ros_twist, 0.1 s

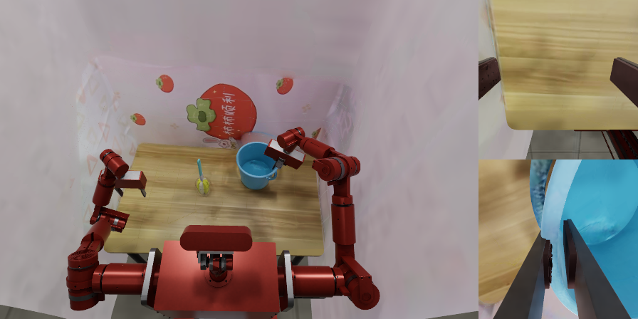R 555 -228 150, 12 17 -98, 36 91 20, 7. L 401 412 149, 2 0 -100, 0 -100 0, 94. Camera -159 -37 1264, 56 -1 -83, 1 -100 2

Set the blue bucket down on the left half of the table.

right_twist: {linear: {x: -0.012, y: -0.003, z: 0.049}, angular: {x: 0.01, y: -0.03, z: -0.01}}
right_gripper: {position: 0.000}
left_twist: {linear: {x: 0.000, y: 0.000, z: 0.000}, angular: {x: 0.00, y: 0.00, z: 0.00}}
left_gripper: {position: 0.094}
